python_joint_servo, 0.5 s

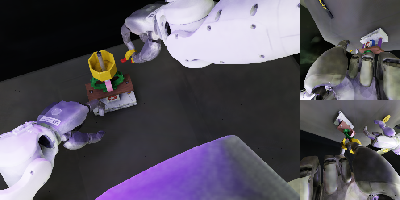R joints 138 -18 -61 98 -31 -10 -14, 520 -60 244, 3 35 -94, -99 11 1, 7, tips -26 -88 194, -22 -101 192, -14 -76 99, 6 -79 90, 22 -88 79. L joints 63 -58 11 107 -98 13 -6, 421 70 141, -5 -42 -90, 95 -31 9, 39, tips -47 72 197, -43 120 198, -18 73 100, 1 74 93, 22 80 85. Camera 187 29 789, 35 -14 -93, -37 -93 0
right.servo_j([2.414, -0.317, -1.073, 1.702, -0.541, -0.181, -0.240])
right.gripper.move(0.007)
right.move_thumb(-0.026, -0.088, 0.194)
right.move_index(-0.022, -0.101, 0.192)
right.move_middle(-0.014, -0.076, 0.099)
right.move_ring(0.006, -0.079, 0.090)
right.move_little(0.022, -0.088, 0.079)
left.servo_j([1.091, -1.010, 0.196, 1.869, -1.704, 0.233, -0.108])
left.gripper.move(0.039)
left.move_thumb(-0.047, 0.072, 0.197)
left.move_index(-0.043, 0.120, 0.198)
left.move_middle(-0.018, 0.073, 0.100)
left.move_ring(0.001, 0.074, 0.093)
left.move_little(0.022, 0.080, 0.085)

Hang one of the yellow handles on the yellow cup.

right.servo_j([2.411, -0.299, -1.066, 1.693, -0.542, -0.182, -0.246])
right.gripper.move(0.000)
left.gripper.move(0.042)
left.move_thumb(-0.047, 0.073, 0.197)
